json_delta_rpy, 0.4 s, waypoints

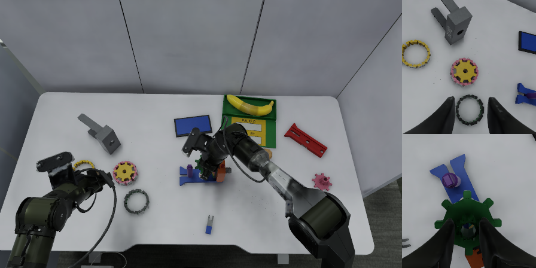R 346 5 131, 9 23 -97, 94 -35 0, 22. L 243 288 263, 58 -3 -81, 29 -93 24, 30. Camera 17 27 952, 46 0 -89, 3 -100 2

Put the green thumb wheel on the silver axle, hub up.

{"right": {"position": {"x": -0.9, "y": 3.3, "z": -7.8}, "rotation": {"roll": 0.1, "pitch": 0.0, "yaw": -0.3}, "grip": 0.00}, "left": {"position": {"x": 0.0, "y": -0.3, "z": 0.1}, "rotation": {"roll": -0.1, "pitch": 0.1, "yaw": 0.0}, "grip": 0.31}}
